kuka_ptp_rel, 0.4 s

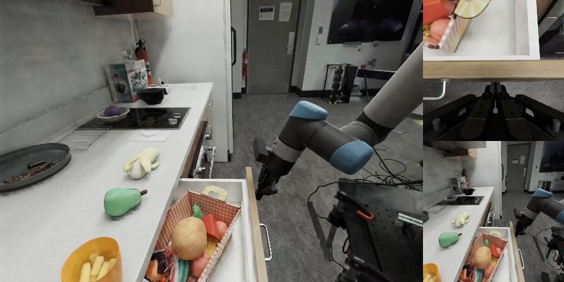R joints -213 -77 145 -172 -73 -49, 446 -46 121, 36 12 -93, 30 -95 0, 1. Camera 372 459 566, 36 -81 -46, -92 -38 -5

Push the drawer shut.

PTP_REL {A1 1.48, A2 3.28, A3 -1.93, A4 -3.46, A5 1.79, A6 1.82}
GRIP(0.4)
